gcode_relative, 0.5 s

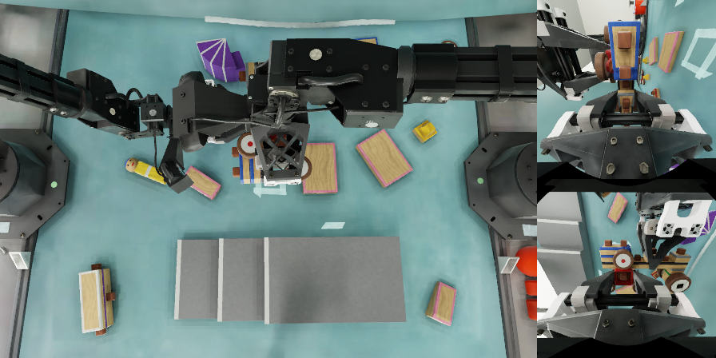R 31 -10 166, 1 1 -100, 100 7 1, 40. L 94 18 131, 7 -100 -1, 0 1 -100, 31. Camera -131 8 668, 21 -1 -98, 0 -100 1

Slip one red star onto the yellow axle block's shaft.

T1 G91 G1 X-0.3 Y-0.8 Z-3.2 A0.0 B0.0 C0.0 S0.0
T2 G91 G1 X0.0 Y0.0 Z0.0 A0.0 B0.0 C0.0 S0.1
